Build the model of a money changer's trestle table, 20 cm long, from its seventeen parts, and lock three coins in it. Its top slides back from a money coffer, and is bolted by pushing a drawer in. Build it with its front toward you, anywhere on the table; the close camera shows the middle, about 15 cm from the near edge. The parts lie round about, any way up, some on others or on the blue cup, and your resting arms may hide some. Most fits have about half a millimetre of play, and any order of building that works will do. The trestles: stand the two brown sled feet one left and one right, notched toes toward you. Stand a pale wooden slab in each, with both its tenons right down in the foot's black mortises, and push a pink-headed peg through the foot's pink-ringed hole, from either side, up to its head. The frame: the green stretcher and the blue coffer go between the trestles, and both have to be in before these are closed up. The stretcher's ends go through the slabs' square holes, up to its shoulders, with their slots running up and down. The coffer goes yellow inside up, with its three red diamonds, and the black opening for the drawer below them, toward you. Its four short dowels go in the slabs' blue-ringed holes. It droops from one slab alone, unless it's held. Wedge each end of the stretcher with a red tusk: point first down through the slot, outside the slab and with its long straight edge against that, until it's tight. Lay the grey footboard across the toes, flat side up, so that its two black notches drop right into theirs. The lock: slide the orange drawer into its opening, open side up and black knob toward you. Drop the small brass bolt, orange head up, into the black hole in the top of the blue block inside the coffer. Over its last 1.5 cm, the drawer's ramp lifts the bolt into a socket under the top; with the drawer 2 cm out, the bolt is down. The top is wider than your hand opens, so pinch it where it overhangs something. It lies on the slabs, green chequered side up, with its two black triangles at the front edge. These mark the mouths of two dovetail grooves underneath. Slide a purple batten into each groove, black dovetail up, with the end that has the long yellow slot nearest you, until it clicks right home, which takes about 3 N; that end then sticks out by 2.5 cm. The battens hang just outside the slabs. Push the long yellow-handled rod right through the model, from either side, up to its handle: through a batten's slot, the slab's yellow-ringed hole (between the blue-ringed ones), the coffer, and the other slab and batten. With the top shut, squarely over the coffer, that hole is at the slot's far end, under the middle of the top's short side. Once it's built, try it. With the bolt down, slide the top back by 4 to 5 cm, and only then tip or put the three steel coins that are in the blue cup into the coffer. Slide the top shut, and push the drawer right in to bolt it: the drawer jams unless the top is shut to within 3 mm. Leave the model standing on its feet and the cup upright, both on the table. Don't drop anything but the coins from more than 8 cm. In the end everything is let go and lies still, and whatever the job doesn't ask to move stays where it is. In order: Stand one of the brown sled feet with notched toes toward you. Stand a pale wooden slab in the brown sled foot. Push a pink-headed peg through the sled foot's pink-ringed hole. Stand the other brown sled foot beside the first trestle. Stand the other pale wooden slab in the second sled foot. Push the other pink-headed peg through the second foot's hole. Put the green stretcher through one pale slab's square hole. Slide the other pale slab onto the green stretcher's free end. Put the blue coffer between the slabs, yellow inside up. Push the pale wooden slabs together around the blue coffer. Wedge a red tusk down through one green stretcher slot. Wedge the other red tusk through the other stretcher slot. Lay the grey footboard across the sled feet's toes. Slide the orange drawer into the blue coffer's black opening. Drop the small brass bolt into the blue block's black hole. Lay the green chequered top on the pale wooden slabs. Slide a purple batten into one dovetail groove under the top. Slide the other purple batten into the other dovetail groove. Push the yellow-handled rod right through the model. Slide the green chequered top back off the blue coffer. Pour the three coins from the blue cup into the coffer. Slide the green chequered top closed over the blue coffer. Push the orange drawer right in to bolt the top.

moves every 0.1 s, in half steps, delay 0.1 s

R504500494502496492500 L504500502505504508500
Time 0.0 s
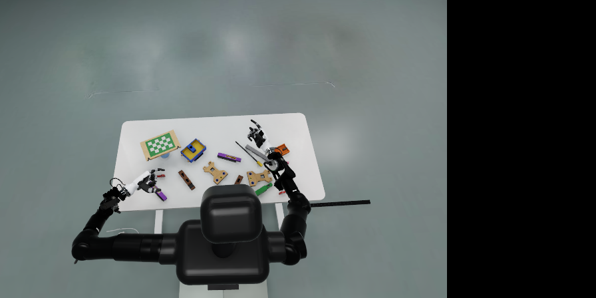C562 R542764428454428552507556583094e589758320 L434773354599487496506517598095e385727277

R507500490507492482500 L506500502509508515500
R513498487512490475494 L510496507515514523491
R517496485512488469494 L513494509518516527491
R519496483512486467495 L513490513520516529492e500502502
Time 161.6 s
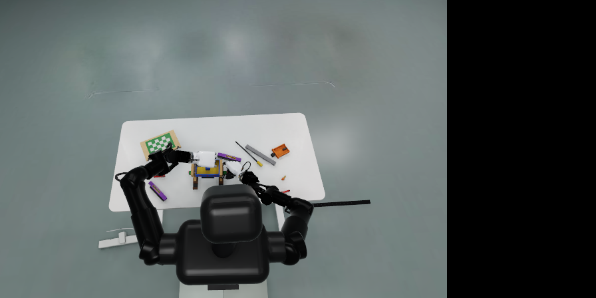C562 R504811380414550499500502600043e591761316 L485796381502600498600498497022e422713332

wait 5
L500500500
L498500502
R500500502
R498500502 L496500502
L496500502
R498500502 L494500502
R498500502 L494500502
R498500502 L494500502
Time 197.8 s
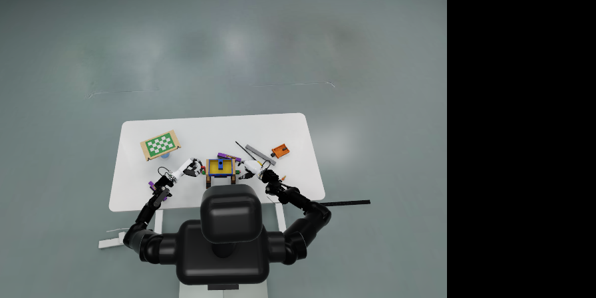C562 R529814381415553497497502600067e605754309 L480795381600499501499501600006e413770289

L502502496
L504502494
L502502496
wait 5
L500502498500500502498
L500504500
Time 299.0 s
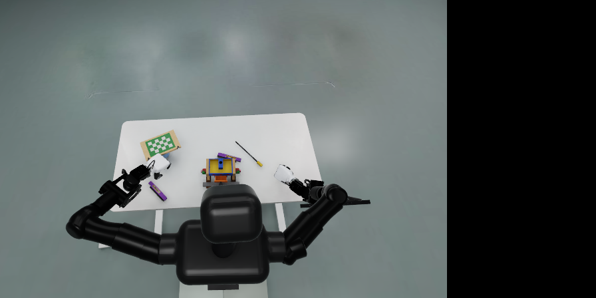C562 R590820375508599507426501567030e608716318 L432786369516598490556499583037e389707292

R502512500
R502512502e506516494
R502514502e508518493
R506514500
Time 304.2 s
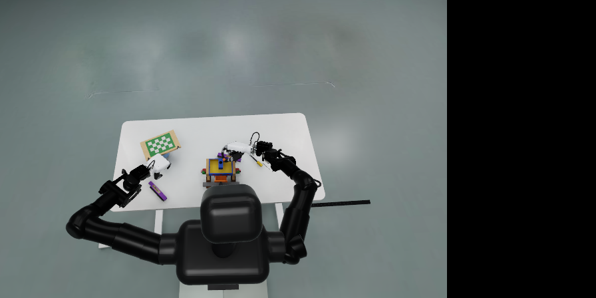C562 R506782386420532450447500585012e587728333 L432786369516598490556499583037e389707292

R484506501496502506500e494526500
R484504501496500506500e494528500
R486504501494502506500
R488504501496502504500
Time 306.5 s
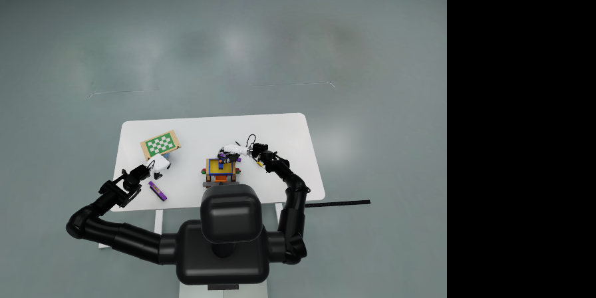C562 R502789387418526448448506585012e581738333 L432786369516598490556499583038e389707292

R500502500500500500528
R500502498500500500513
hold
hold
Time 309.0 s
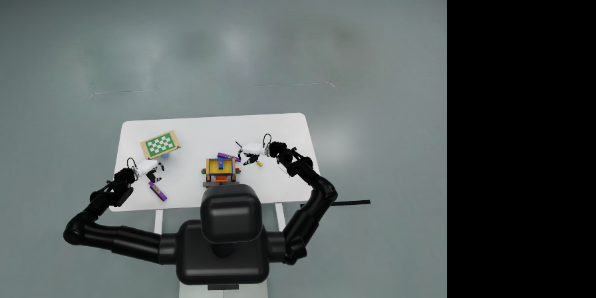C562 R534784382438566457446503584028e604721322 L430784366568572488511506599039e387707287

R553494489515498483500 L490506495491484485505
R561498484517498477500 L492504498489480479505
R553496489513500481500 L492504498491484483500
R551496487513498481500 L492504498491484485500
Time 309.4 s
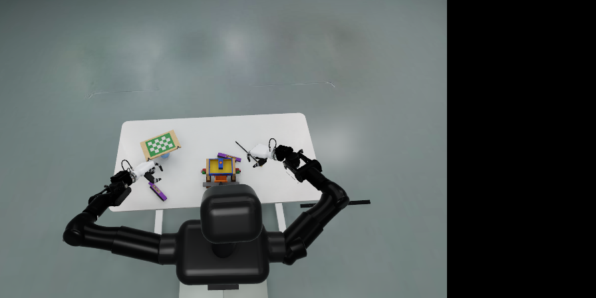C562 R545784380448578464445502584028e610716315 L429785365578563493500511599041e387708286

R563498484517498477500 L492504500489482481500
R551496487513498483500 L492506498491486485500
R553496487513498481500 L494506500491484483500
R561498484517498477500 L496504502489480479500
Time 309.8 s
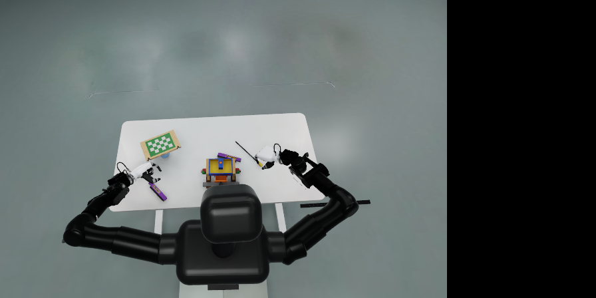C562 R556784377462588472444502583028e615712308 L428784366586552500489518598041e387708286

R551496487513500483500 L494506500491486485500
R551496487513498481500 L494506502491486483505
R563498484518498475500 L494506504489482479505
R551498487513500483500 L496508502491486485500
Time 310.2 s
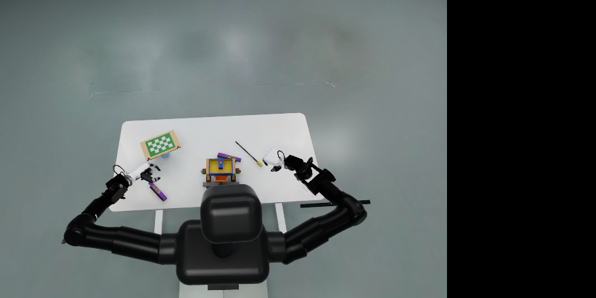C562 R569784374477596482443502582028e618710301 L426785367591540508480527594043e387709287

R541498488511498487500 L496508504491484483500
R545498489513498483500 L494508508488478475500
R529498492509500491500 L492512507486476473500
R508498498 L493512510486476475500
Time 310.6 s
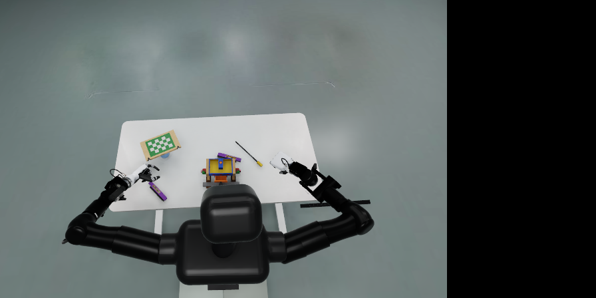C562 R576784372487598489442501582028e621709295 L425785369595526520471538588043e387711288

L495512512486476475500
L495512512486476475500
L495512514486476473500
L495512518486478473500
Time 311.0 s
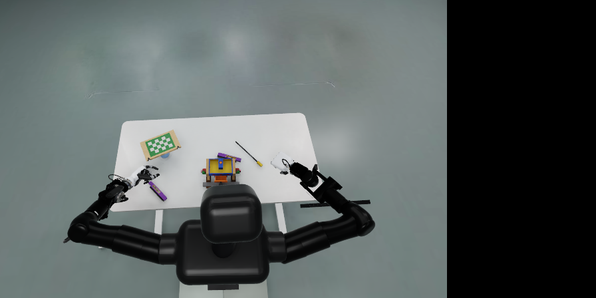C562 R576784372486599489442501582028e621709294 L423787372593510536464552577043e387713290

L495512520488478473496
L495512522488476473500
L495514522486476475500
L497514524486476475500
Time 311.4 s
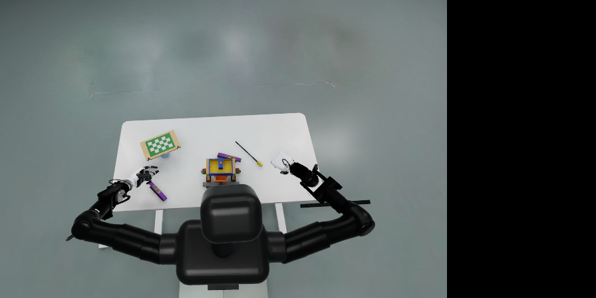C562 R577784372486599490442501582028e621709294 L420789377585497552463567565043e387716292

L499512524488476473494
L499514524488478473494
L496514526488478473494
L496514530488476473500e503528508
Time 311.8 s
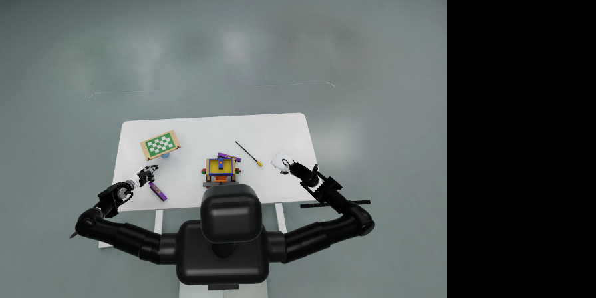C562 R577784372486599489442501582028e621709294 L418791383572487568466579551038e388720295

L498516530486476473500e503530508
L495524524484476475500
L494520528486476475500
L496514530490478475500
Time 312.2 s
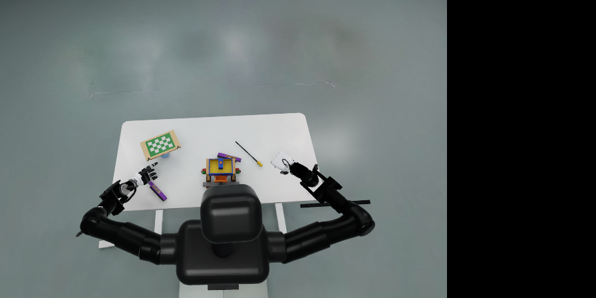C562 R577784372486599489442501582029e621709294 L417794389555482581475589537036e389725297

L499512518493488486500
L501510514493490488500
L497506518493486486500
L499506518495488488500
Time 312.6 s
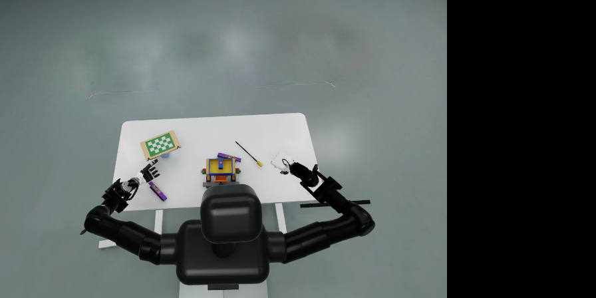C562 R577784372486599489442501582029e621709294 L416796393544481587482594530036e390728299

L499506514495490490500
L501504510496494494500
L500504508498496494500
L499504510497494492500
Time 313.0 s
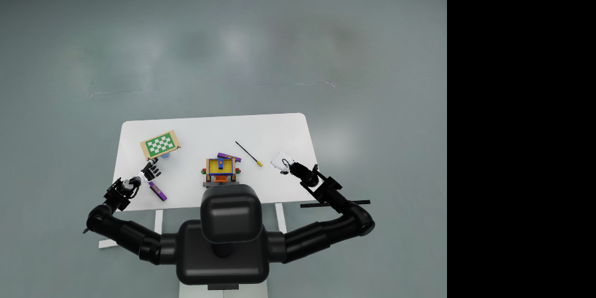C562 R577784372486599489442501582029e621709294 L415797395539481590486595526036e391729300

L499504512497492492500
L499502512497492492500
L500502508498496496500
hold
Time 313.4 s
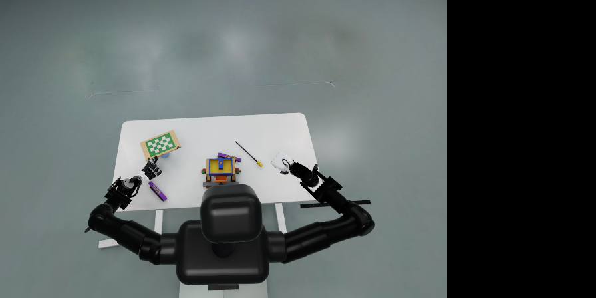C562 R577784372486599489442501582029e621709294 L415797397533482592489597523036e392730301

hold
hold
L503496510
L507494516
L509492519
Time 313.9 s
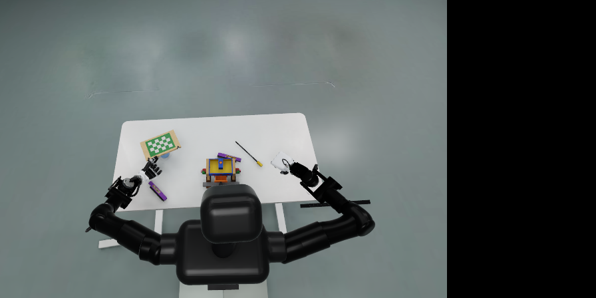C562 R577784372486599489442501582029e621709294 L415798398533482593489597523036e392731302

L507494512
L505494510
L505494512
L505494514
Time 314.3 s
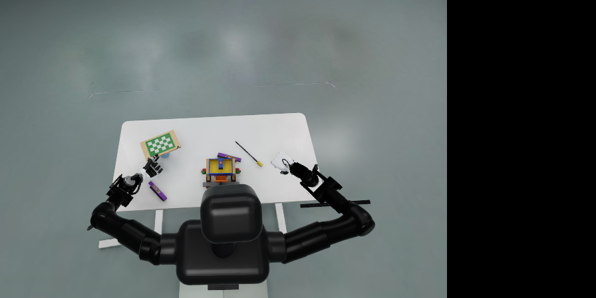C562 R577784372486599489442501582029e621709294 L416797400533482593489597523036e393731303

L505494514
L505494514
L503494510
L504496504502500500466
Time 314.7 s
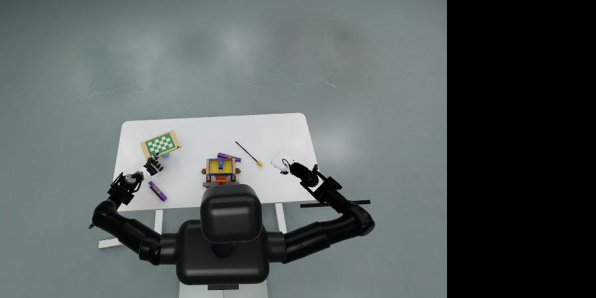C562 R577784372486599489442501582029e621709294 L417797402533482592489597523036e394732304

L502496502502500500466
L502498502500500500493
L502498502500500500493
L502496502500500500493
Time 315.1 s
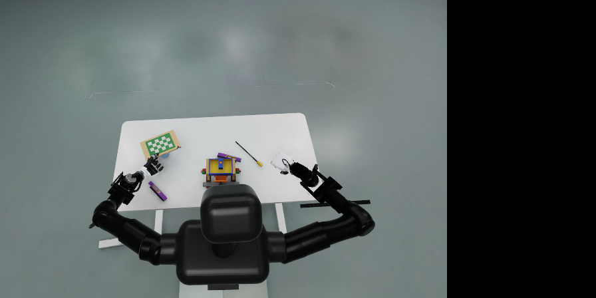C562 R577784372486599489442501582029e621709294 L416796403533482593489597523011e394732305

hold
hold
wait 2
L500484500
L500472500
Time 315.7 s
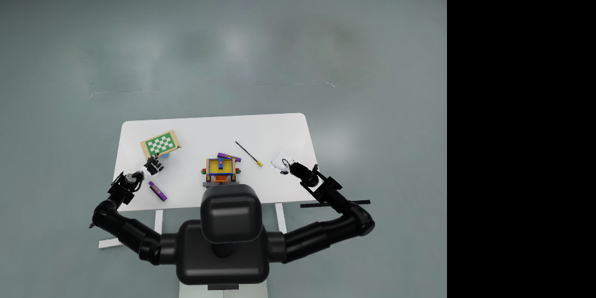C562 R577784372486599489442501582029e621709294 L417796402533482593489597523011e393730304

L508456493502502498493
L519448483500504498493
L538460474498508496493
L550472469500510496493
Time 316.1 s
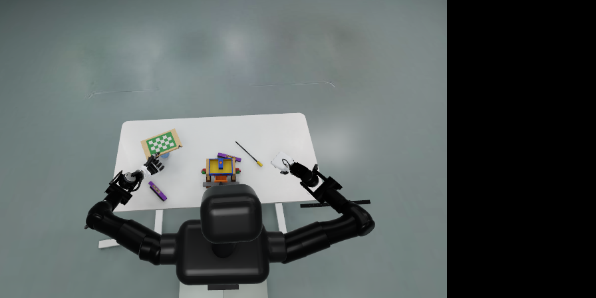C562 R577784372486599489442501582029e621709294 L422788399536482592491597522011e391726301

L556482467498510496493
L558488468498508498493
L562490470498508498493
L566492468498510496493
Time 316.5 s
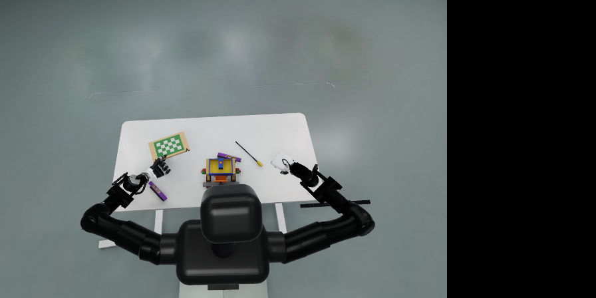C562 R577784372486599489442501582029e621709294 L434785393541483589495598521011e390723299

L539494480500508498493
L541498481498508500493
L554498475498508500493
L568494466498510498493
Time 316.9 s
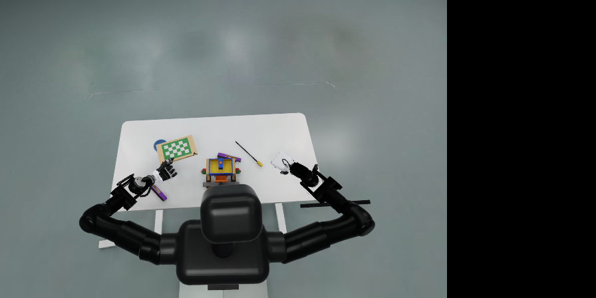C562 R577784372486599489442501582029e621709294 L444784388546483587497598521011e390722299

L543498479498506498493
L543498479500508498493
L554498473500510500493
L568496464498512498493
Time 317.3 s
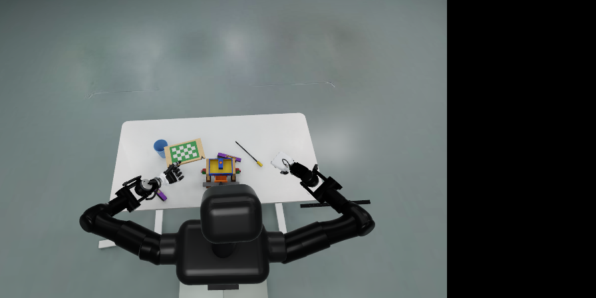C562 R577784372486599489442501582029e621709294 L454784383551483584499598520011e390723299

L543496479498506498493
L544496477500508500493
L556496471500510500493e504516504
L570494462500512498493e505520508
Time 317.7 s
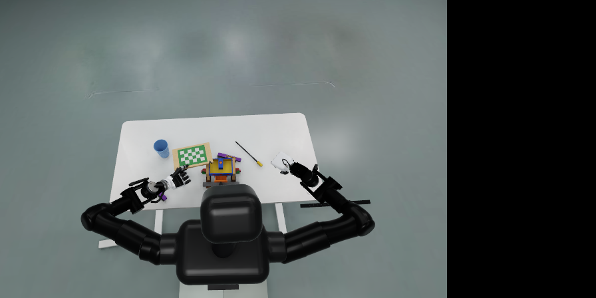C562 R577784372486599489442501582029e621709294 L465782378556483581500598520011e391724301

L544504473498508500493
L544502475498508500493
L554498471502510500493
L570494462502514500493
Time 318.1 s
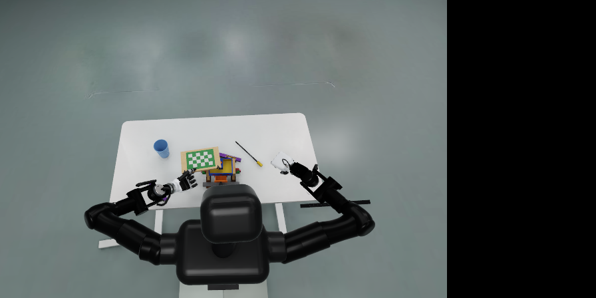C562 R577784372486599489442501582029e621709294 L475782372560483578502598520011e392726303

L546498477500508500493
L545498483502508500493
L549502485504508502493
L555502481504510502493
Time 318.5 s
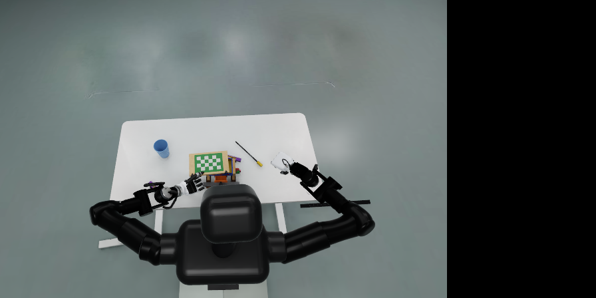C562 R577784372486599489442501582029e621709294 L484782368565483574501598522011e394729306

L545502485502508502493
L533502490502506500493
L526504498
L520508503502502502493
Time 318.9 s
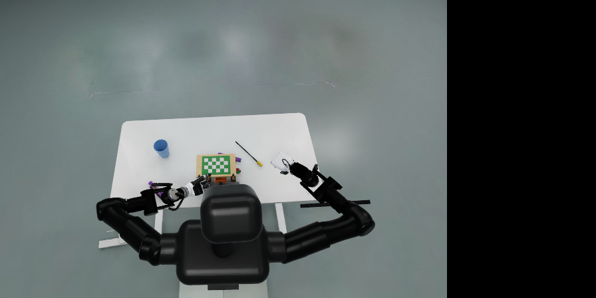C562 R577784372486599489442501582029e621709294 L491782367568482571501597523011e397732310

L518508505
L516506505
L514506503e513494519
L512506503e513490519
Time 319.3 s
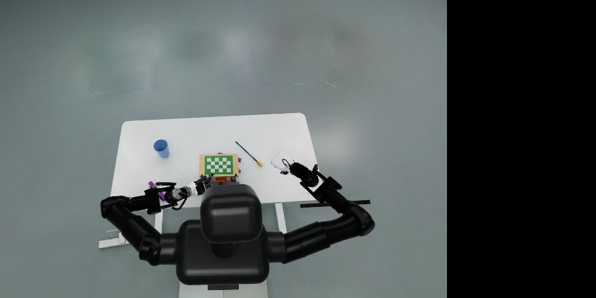C562 R577784372486599489442501582029e621709294 L493785367568484571500597522011e400734313

L513496509504502500493
L512500507
L508502502
L504502500
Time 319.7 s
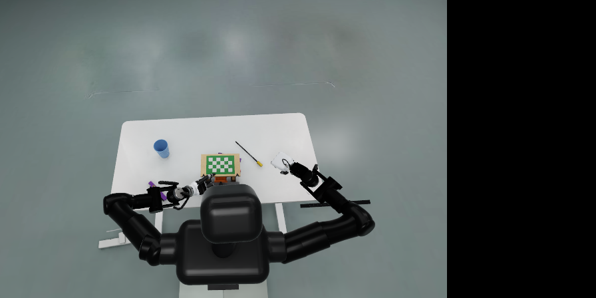C562 R577784372486599489442501582029e621709294 L496784368569482570500597524011e401733315

hold
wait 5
L500506502
L500512504
L500510502
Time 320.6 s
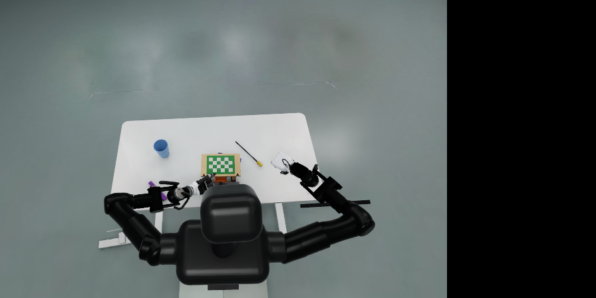C562 R577784372486599489442501582029e621709294 L496785369569482570500597525011e402734315

L500510500
L500510500
L500510500e506494506
L500510500498502500493e505492508
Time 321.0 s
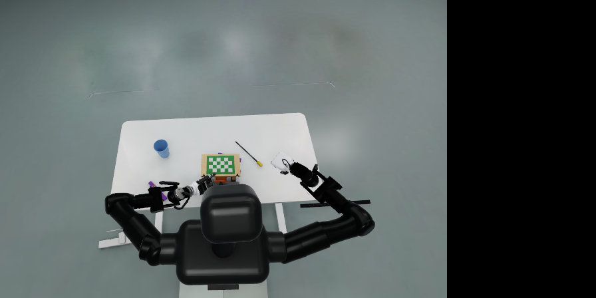C562 R577784372486599489442501582029e621709294 L495788368569483570500597524011e403734316

L502504506
L502506504
L502506500
hold
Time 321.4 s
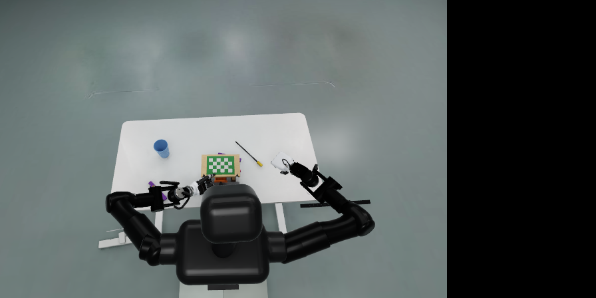C562 R577784372486599489442501582029e621709294 L495789369570483570500597524011e403734317

hold
hold
L500504498
L500506498498500500493
L500508498
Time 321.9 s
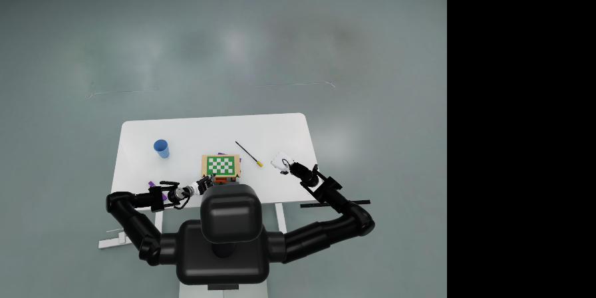C562 R577784372486599489442501582029e621709294 L495790369570483570500597524011e403734317

L500508498498498500493
L500504498
hold
hold
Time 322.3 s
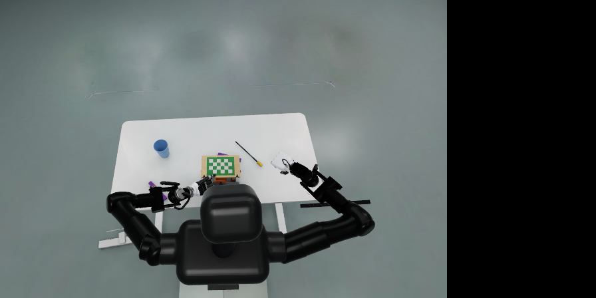C562 R577784372486599489442501582029e621709294 L495790369569484570500597523011e404735317

hold
L500500500498500500527
L500500500498500500527
L500500502500500500516
L500498502502500500505
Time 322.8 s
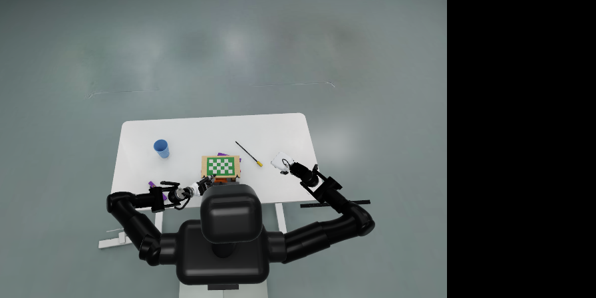C562 R577784372486599489442501582029e621709294 L495791369569484571500598522027e404735317

hold
hold
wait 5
L496502496
L491502491
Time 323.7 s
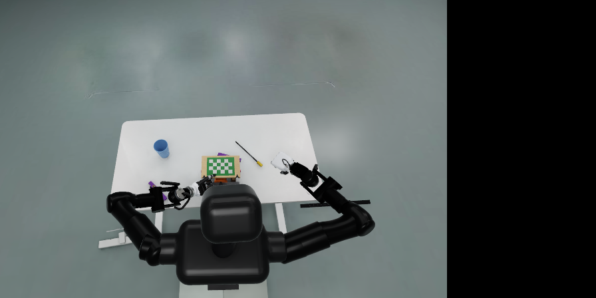C562 R577784372486599489442501582029e621709294 L496790369569483570500597523028e403734316

L475508480
L466510472
L457510475505502508500
L455508485513504513500
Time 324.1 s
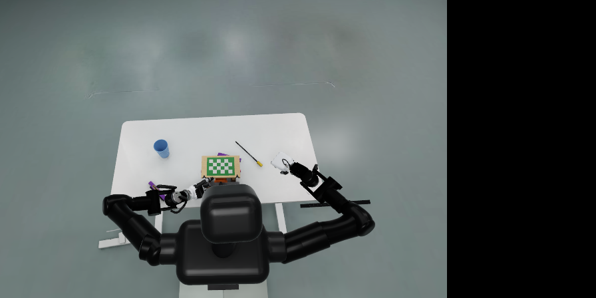C562 R577784372486599489442501582029e621709294 L490792364571483569498597525028e400733313

L454504497521506517506
L456502501527510522506
L458500503529510524506
L458498505526510526505
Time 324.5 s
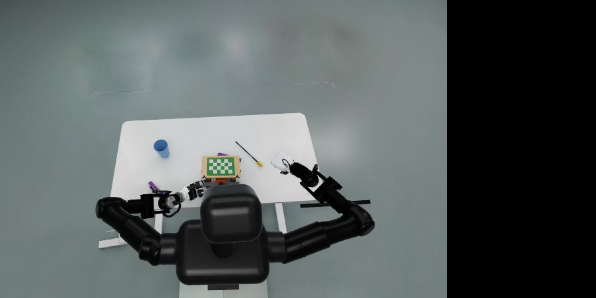C562 R577784372486599489442501582029e621709294 L482792363578482560488590543031e397729310

L460498504526510526506
L460496506529510524505
L462498504527512524506
L462498504526512526505
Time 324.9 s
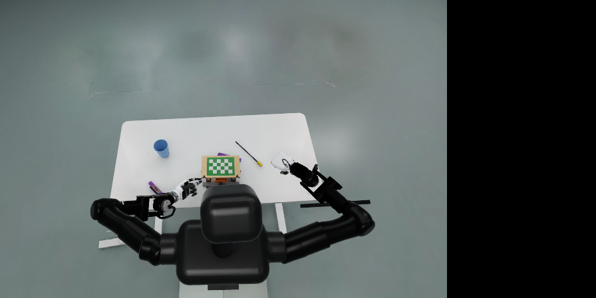C562 R577784372486599489442501582029e621709294 L476792362586486549478576561035e394726307

L462496506526510526506
L462496506526510526505
L464498506526512526506
L464498506526512526505
